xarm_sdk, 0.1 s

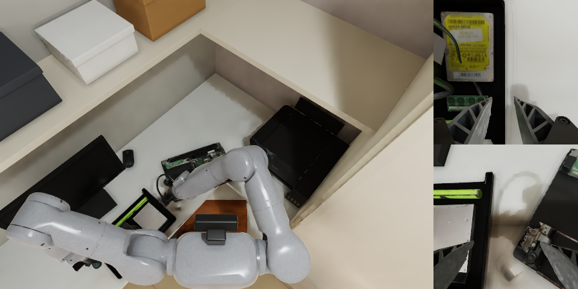R 313 212 74, 16 41 -90, 78 -61 -14, 82. L 52 496 51, 0 0 -100, -76 65 0, 26. Camera -105 8 1260, 51 -1 -86, 0 -100 1
right.set_servo_cartesian([313.2, 211.8, 74.1, -171.3, -24.7, 48.1])
right.set_gripper_position(843)
left.set_servo_cartesian([52.4, 496.0, 51.2, 179.9, 0.1, -130.2])
left.set_gripper_position(272)

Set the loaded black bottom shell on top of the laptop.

right.set_servo_cartesian([281.1, 232.9, 75.0, -167.5, -21.8, 45.1])
right.set_gripper_position(849)
left.set_servo_cartesian([52.4, 496.0, 51.2, 179.9, 0.0, -130.1])
left.set_gripper_position(263)
